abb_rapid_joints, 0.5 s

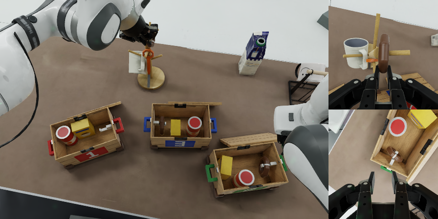R joints 16 -25 1 -131 -6 100 -113, 380 -314 247, -9 -14 -99, 74 66 -16, 34. L joints 0 15 -24 -92 2 130 -27, 699 170 278, 36 -21 -91, 8 -96 25, 17. Camera 147 0 880, 44 9 -89, 19 -98 -1
T_ROB_R: MoveAbsJ [15.7,-24.5,1.0,-131.0,-6.0,99.7,-112.8], vmax, fine, tool0;
T_ROB_R: g_MoveTo 34.0;
T_ROB_L: MoveAbsJ [-0.2,14.9,-24.2,-91.7,1.5,129.9,-27.0], vmax, fine, tool0;
T_ROB_L: g_MoveTo 16.8;

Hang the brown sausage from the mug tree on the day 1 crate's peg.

T_ROB_R: g_MoveTo 34.3;
T_ROB_L: MoveAbsJ [-6.0,19.1,-24.8,-79.8,5.9,121.5,-34.0], vmax, fine, tool0;
T_ROB_L: g_MoveTo 0.4;
